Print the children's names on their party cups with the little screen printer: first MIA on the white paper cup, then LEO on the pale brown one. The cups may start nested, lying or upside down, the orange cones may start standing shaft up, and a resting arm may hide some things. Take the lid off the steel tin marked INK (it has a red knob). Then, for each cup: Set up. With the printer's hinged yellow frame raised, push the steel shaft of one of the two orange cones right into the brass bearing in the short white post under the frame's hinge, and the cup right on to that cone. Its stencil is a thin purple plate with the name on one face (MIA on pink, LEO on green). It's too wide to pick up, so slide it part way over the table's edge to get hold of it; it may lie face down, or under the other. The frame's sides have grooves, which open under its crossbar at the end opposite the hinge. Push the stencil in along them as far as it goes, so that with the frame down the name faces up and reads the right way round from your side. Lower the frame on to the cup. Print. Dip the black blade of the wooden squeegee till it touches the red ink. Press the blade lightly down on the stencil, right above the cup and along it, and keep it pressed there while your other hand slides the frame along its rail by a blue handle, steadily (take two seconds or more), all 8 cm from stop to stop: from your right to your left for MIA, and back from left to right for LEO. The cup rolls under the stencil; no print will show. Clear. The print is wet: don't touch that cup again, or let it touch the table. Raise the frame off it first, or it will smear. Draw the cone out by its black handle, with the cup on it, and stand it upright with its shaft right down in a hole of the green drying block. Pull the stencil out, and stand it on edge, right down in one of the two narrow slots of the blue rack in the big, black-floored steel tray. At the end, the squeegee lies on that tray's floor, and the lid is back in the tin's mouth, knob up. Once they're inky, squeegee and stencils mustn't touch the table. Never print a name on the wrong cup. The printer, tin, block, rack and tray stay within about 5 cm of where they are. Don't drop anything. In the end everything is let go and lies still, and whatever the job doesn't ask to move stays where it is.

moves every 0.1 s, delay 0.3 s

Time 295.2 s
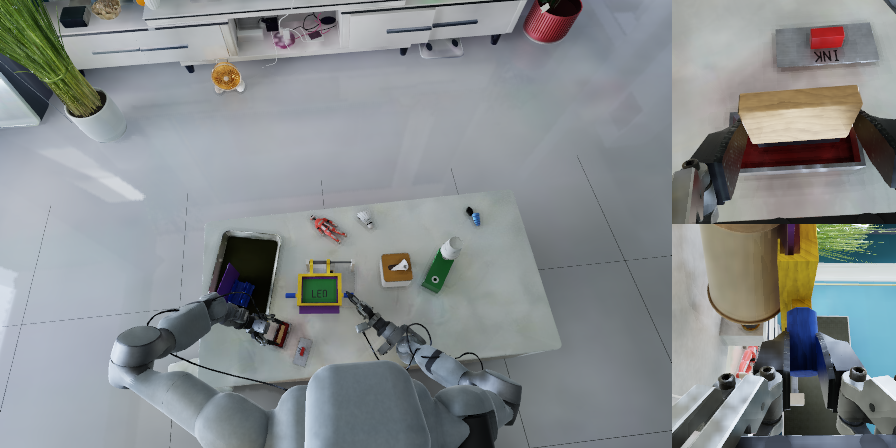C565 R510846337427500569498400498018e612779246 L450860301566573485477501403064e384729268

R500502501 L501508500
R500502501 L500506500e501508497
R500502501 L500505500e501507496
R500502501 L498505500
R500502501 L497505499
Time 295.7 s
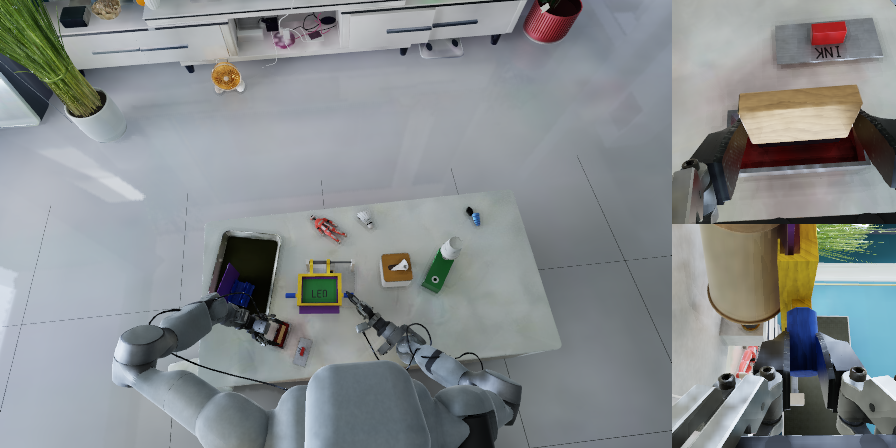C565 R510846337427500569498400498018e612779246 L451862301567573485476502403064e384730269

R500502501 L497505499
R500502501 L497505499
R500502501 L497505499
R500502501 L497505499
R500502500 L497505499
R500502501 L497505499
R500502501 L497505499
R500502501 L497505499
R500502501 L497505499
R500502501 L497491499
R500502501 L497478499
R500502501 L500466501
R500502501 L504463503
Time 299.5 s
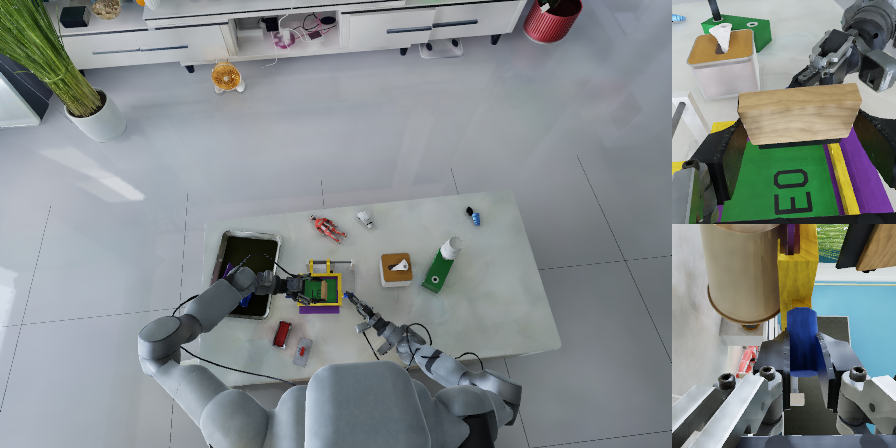C565 R510846337427500569498400498018e612779246 L493831335591540502501501400064e393742275

R500502500 L506500505500499497490e505511498
R500502501 L503501502e503509497
R500502501
R500502501
R500502501
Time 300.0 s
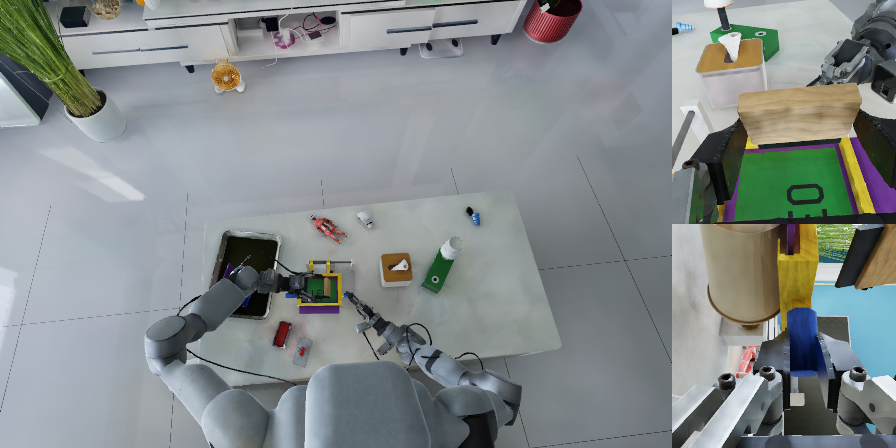C565 R510846337427500569498400498018e612779246 L496830338593537504503501400064e395745276

R500502501
R500502500
R500502501
R500502501
R500502501
R500502500
R500502500
R500502501
R500502501
R500502501 L499507501
R500502501 L498514501
R500502500 L498512501
R500502500 L498511501
R500502501 L499511501
R500502501 L499509500e504510495
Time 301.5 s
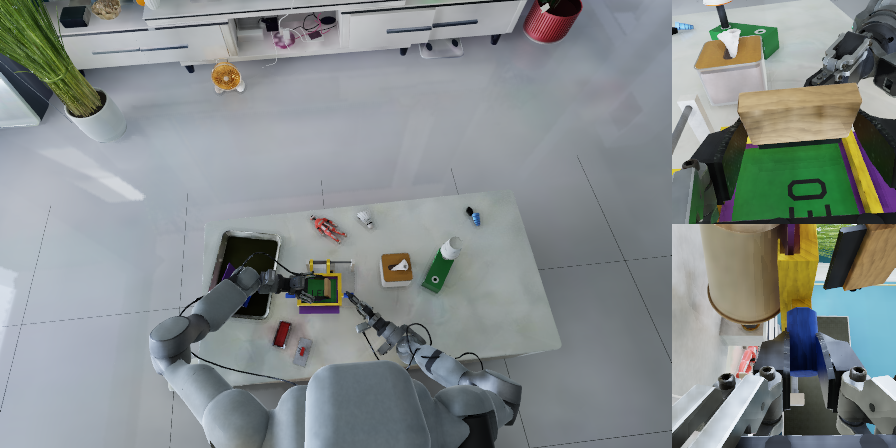C565 R510846337427500569498400498018e612779246 L496834338593536503503501400064e397747276

R500502501 L499506500e502509494
R500502501 L499504502
R500502501 L500505501
R500502501 L500506500
R500502501 L500506500
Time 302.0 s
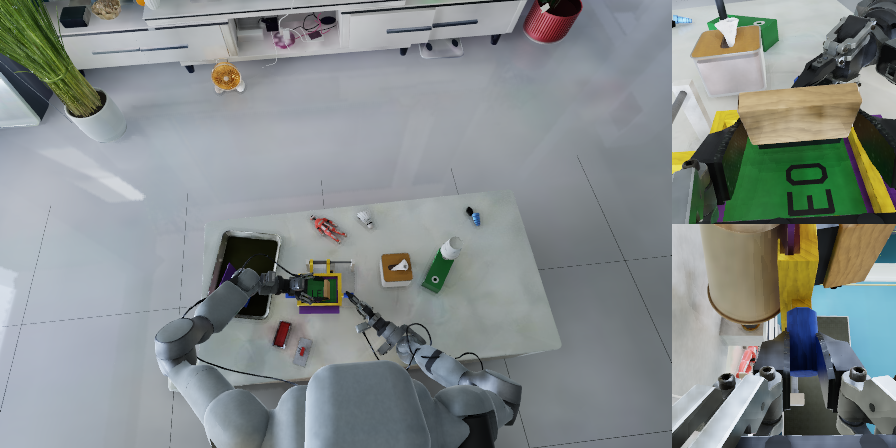C565 R510846337427500569498400498018e612779246 L495838338593536503503501400064e399751275

R500502501 L500506500
R500502501 L499506500e503509495
R500502501 L499506500e503510494
R500502501 L499504501
R500502500 L499504500
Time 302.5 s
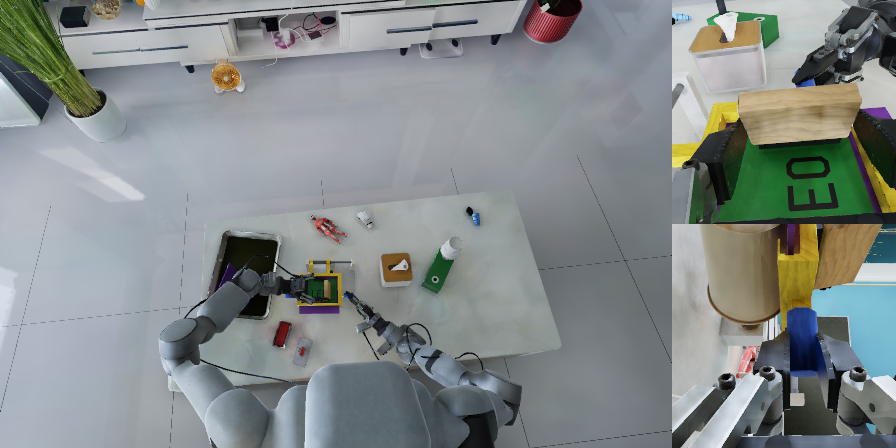C565 R510846337427500569498400498018e612779246 L495840338593536503503501400064e401753276

R500502501 L498504499
R500502501 L498504499
R500502501 L498504499
R500502501 L498504498
R500502500 L498504498
R500502500 L498504498
R500502501 L498504498
R500502501 L498504498
R500502501 L498504498
R500502501 L498504498
R500502501 L498504498
R503502501 L498504498
R507502501 L498504498
R510502501 L498504498
R513502501 L498504498
R514502501 L497504498
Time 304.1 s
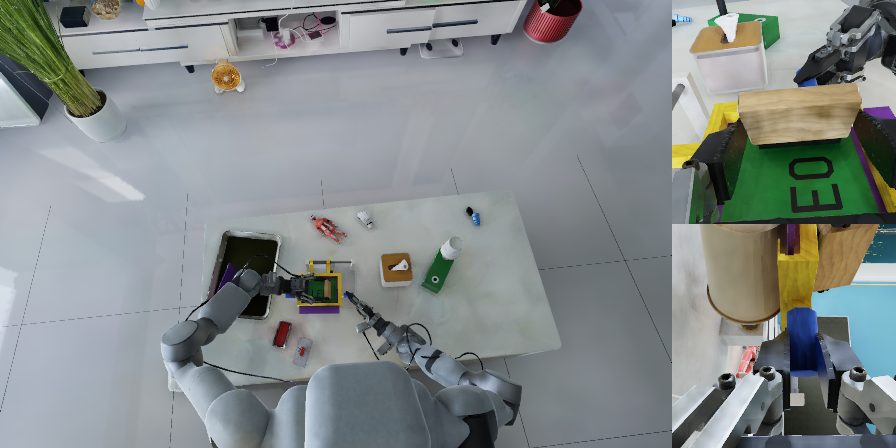C565 R510846337427500569498400498018e612778246 L496840339594535504503502400064e402755275

R514502501 L497504498
R514502501 L497504499
R515502501 L497504499
R514502501 L496504499
R513502501 L496504498
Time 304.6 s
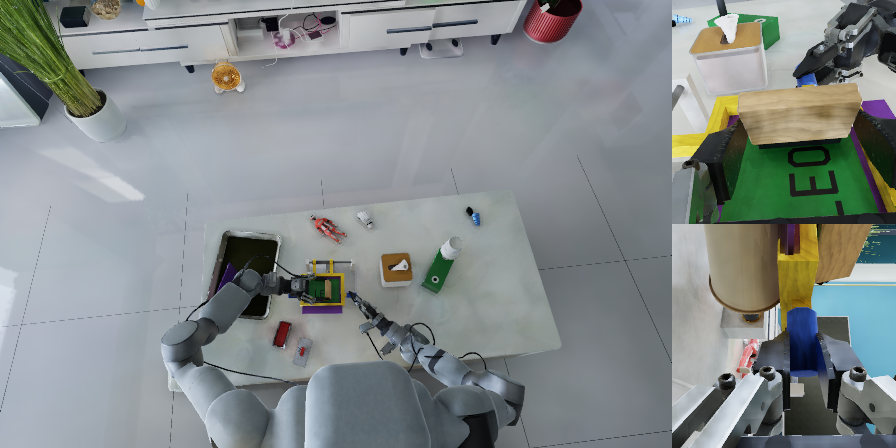C565 R513846337427500568498400498018e613777246 L496840339594535504503502400064e402755275

R515502501 L496504498
R515501501 L496504498
R514501501 L496504498
R514501501 L496504498
R514501502 L496504499
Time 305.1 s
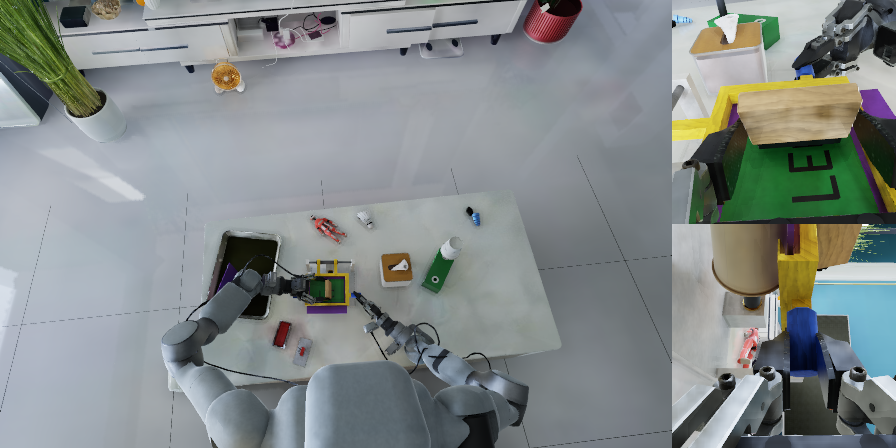C565 R518846337427500568498400498018e615776246 L496840339594535504503502400064e402755275

R514501502 L496504499
R515501502 L496504499
R515501502 L496504499
R515501502 L496503499
R516501502 L496504498
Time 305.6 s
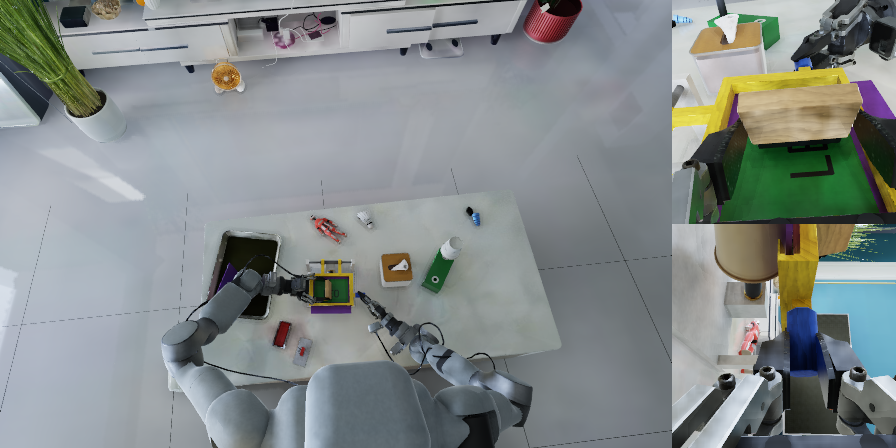C565 R522846337427500568498400498018e617775246 L496840339594535504503502400064e402755275

R514501502 L497503498
R515501502 L497503499
R515501502499501500490 L496504499
R515501502 L496503499
R512501502 L496503499
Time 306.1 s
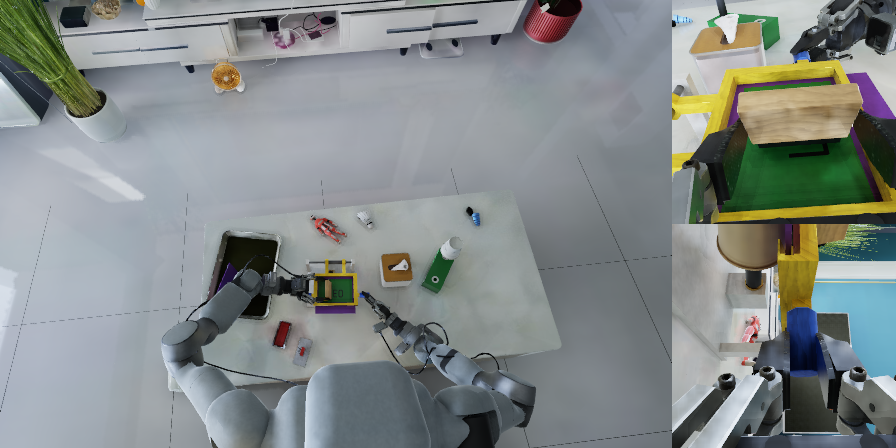C565 R526846337427500568498400498018e619774246 L496840339594535504503502400064e402755275

R511501502 L497503499
R512501502 L497503499
R513501502 L497503499
R513501502 L496503499
R513501502 L496503499
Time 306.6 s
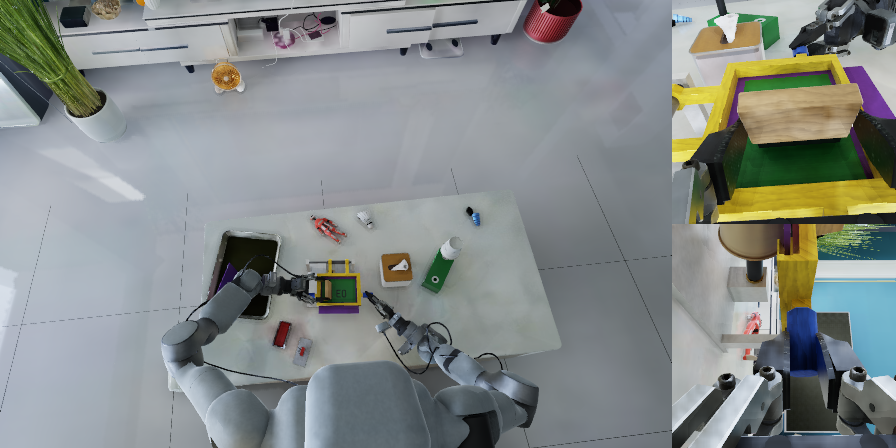C565 R529846337427501568499400499018e620773246 L496840339594535504503502400064e402755275

R512501502 L496503499
R511501502 L496503499
R510501502 L496503499
R510501502 L496503499
R510501502 L496503499
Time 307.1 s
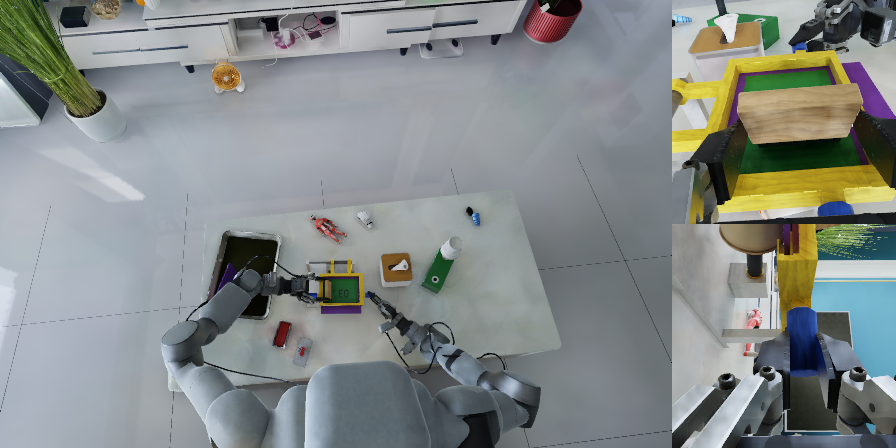C565 R531846337426500568499400499018e621772246 L496840339594535503503502400064e401755274

R510501502 L496503499
R509501502 L496503499
R509501502 L496503499
R509501503 L496503499
R509501503 L496503499
R509501502 L496503499
R509501502 L496503499
R509501503 L496503499
R509501503 L496503499
R506501502 L496490499
R503501502 L496476499
R504501502 L495466504501501503490
R504501502 L497461509504503503490
R504500502 L487473515508506508490e490483501
R504500502 L477488518509508512490e494486505
R504501502 L474492523510507513490
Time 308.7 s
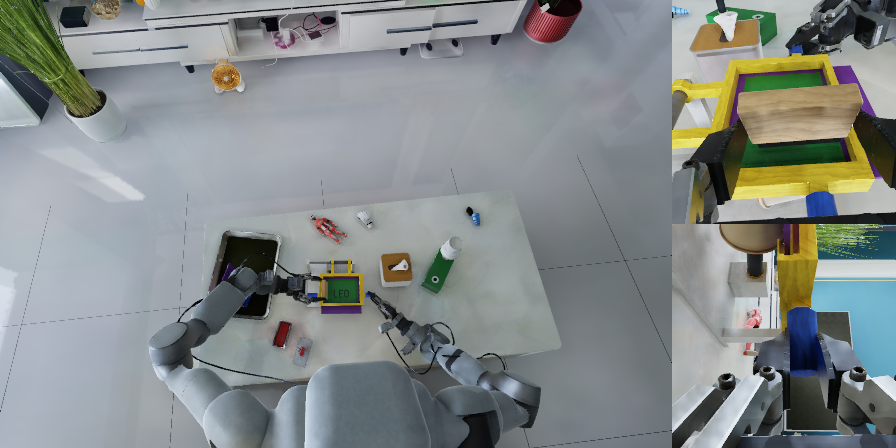C565 R531846337427500568499400499018e621772246 L492833338591541502502501400064e396749273

R504501502 L473496523510507513490
R504500502 L473499521510508514490
R504500502 L473501520510509514490
R504501502 L475500521509508513490
R504501502 L476502520509508513490
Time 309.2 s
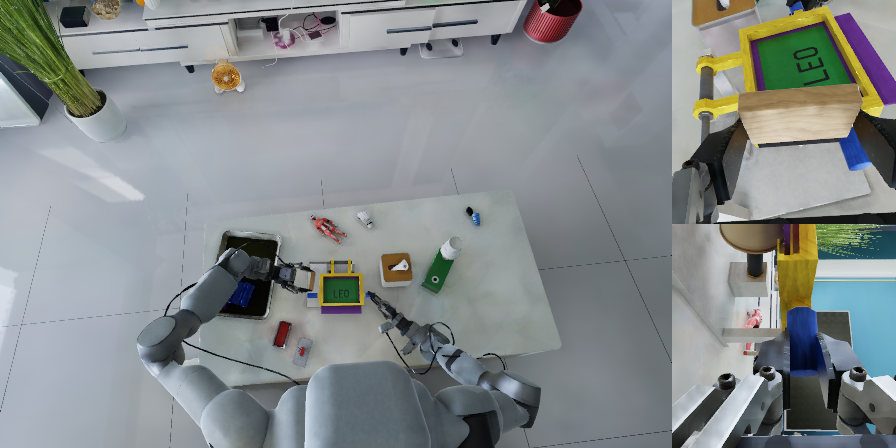C565 R531846337427501568499400499018e621772246 L479834345579561499488514402064e393742276

R504500502 L477504520509508514490
R504500502 L478504520509508514490
R504501502 L479504521508508513490
R504501502 L479505521508509513490e506498509
R504500502 L479506521508509513490e506499508
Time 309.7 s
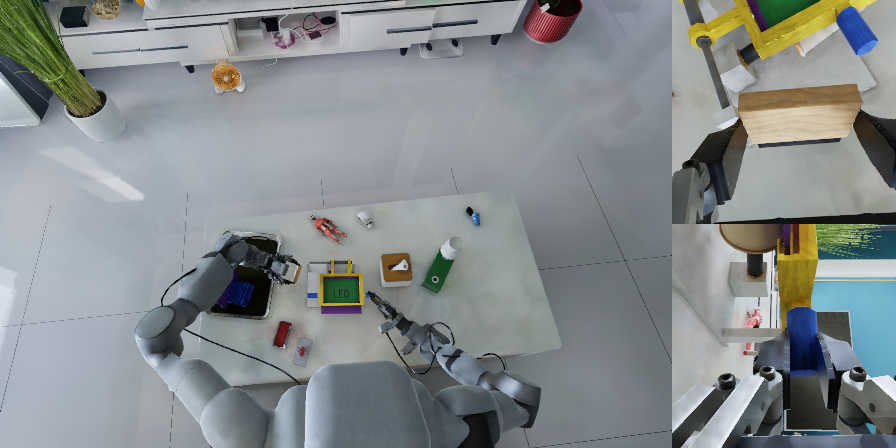C565 R531846337427501568499400499018e621772246 L463839354560580499469523408064e394737281

R504500502 L481505521508508512490
R504501502 L480506521508508513490
R504501502 L479506521508508513490
R504500502 L480507521508508513490
R504500502 L479508521507508513490
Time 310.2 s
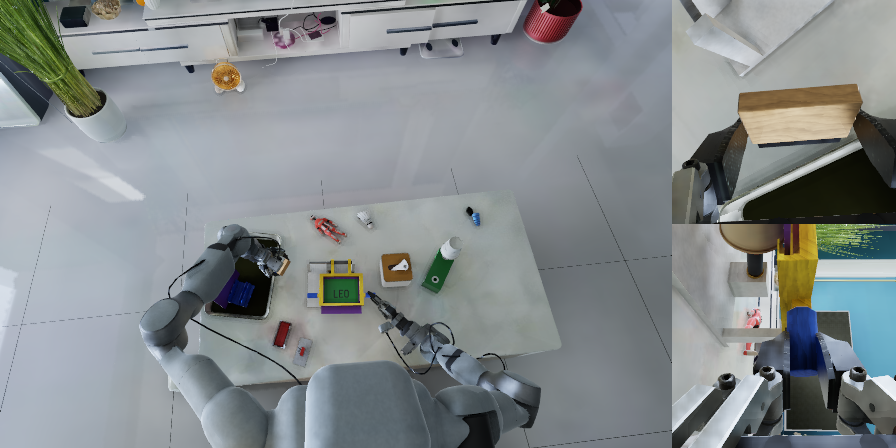C565 R531846337427501568499400499018e621772246 L447846364534594505448524418064e397735285

R504500502 L480508521507508513490
R504501502 L480507521507508513490
R504501502 L479508520507508513490
R503500502 L480508520507508513490
R503500502 L479508520507507513490
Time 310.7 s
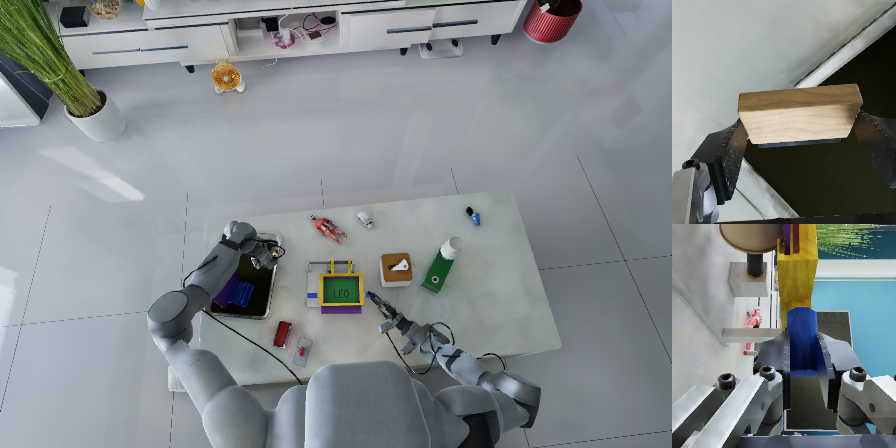C565 R531846337427501568499400499018e621772246 L433852374511598515432518429064e401734290

R503501502 L479508520507508513490e509507505
R503501502 L479509519507508514490e510509505
R504500502 L483510516506506512490
R503500502 L492507510503505507490
R503501502 L499510505501502503490
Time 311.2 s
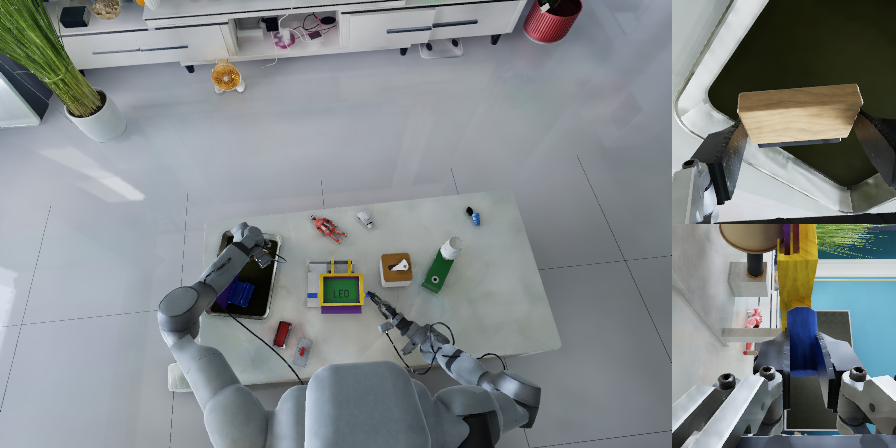C565 R531846337427501568499400499018e621772246 L419857384488595528420507441064e405736293

R503501502 L502513503
R503500502 L505515502
R504500502 L503512502500501500490
R503501502 L503508502
R503501502 L505507501
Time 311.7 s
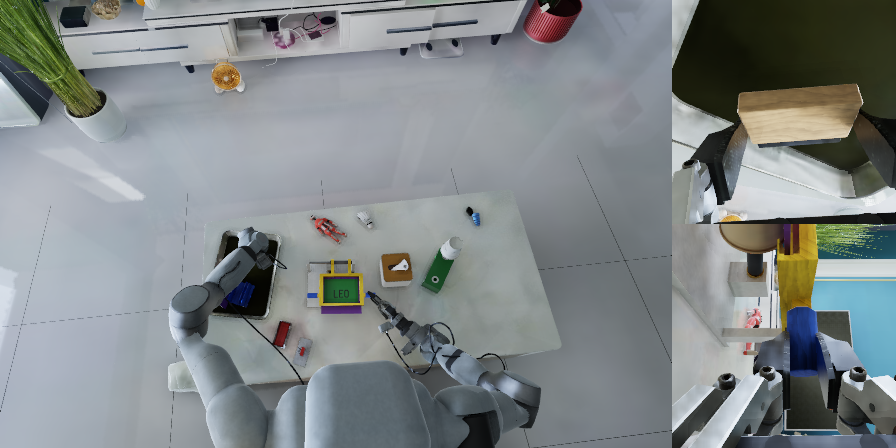C565 R531846337427501568499400499018e621772246 L415862387482593532417503444064e409739294

R504500502 L505506501
R504500502 L506506501
R503501502 L506506501
R503501502 L506506501
R503500502 L505503501
